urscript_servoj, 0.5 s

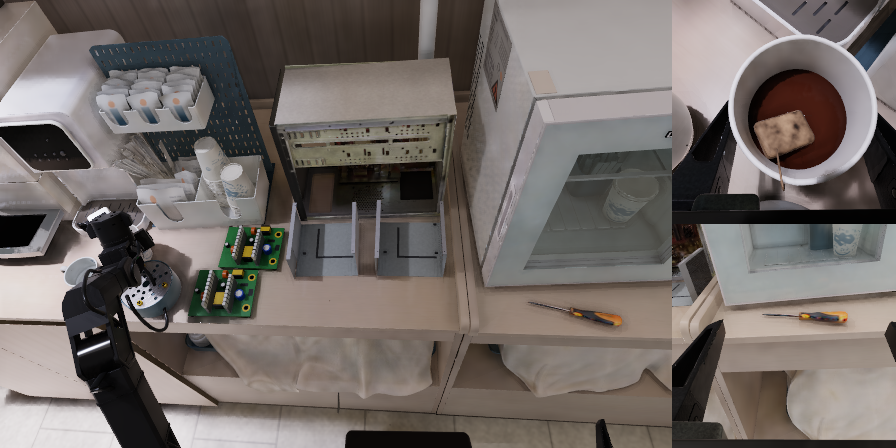R joints 0 0 -2 -1 -1 4, 118 -337 139, 100 -2 5, -1 -100 -8, 101. L joints 25 130 -86 -8 11 -10, 506 593 66, 63 52 -58, 63 -77 0, 67. Camera 0 6 845, 56 12 -82, 4 -99 -12
servoj([0.0009, 0.0009, -0.0368, -0.0212, -0.0203, 0.0703]) # right
rq_move(0) # right
servoj([0.4285, 2.2693, -1.4976, -0.1461, 0.1968, -0.1790]) # left
rq_move(87) # left

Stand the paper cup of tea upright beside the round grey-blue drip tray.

servoj([0.4285, 2.2693, -1.4961, -0.1484, 0.1970, -0.1797]) # left
rq_move(23) # left
